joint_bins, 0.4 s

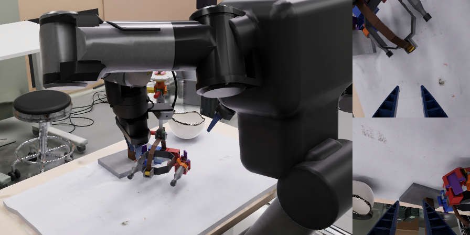R joints 1 -37 16 -136 -23 80 104, 336 -172 147, 49 19 -85, -38 93 -2, 33. L joints -71 76 -81 -129 -114 -52 -62, 325 155 179, 21 -26 -94, -94 22 -27, 29. Camera -554 884 768, 65 -65 -40, -71 -70 0

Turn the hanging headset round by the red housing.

137 119 110 128 111 121 118 83 122 114 127 127 118 115 124 71
